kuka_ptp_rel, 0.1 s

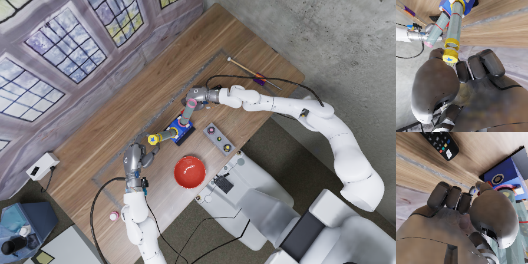R joints -23 -47 -48 -91 -23 -5 20, 642 -116 82, 7 34 -94, -100 1 -7, 6, tips -40 -154 231, -40 -166 230, -17 -140 135, 2 -140 134, 18 -144 125. L joints 32 57 27 -101 -14 -1 -20, 606 123 275, 0 -76 -66, 100 2 -3, 39, tips -62 141 229, -62 192 229, -28 144 137, -6 147 132, 11 152 128. Camera 395 82 1123, 11 -13 -98, -74 -68 0

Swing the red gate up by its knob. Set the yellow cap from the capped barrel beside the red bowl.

R: PTP_REL {A1 -0.08, A2 -0.22, A3 0.11, A4 -0.05, A5 0.08, A6 0.06, A7 0.02}
R: GRIP(5.5)
L: PTP_REL {A1 0.01, A2 0.20, A3 -0.18, A4 -0.17, A5 -0.23, A6 0.10, A7 -0.10}
L: GRIP(0.0)
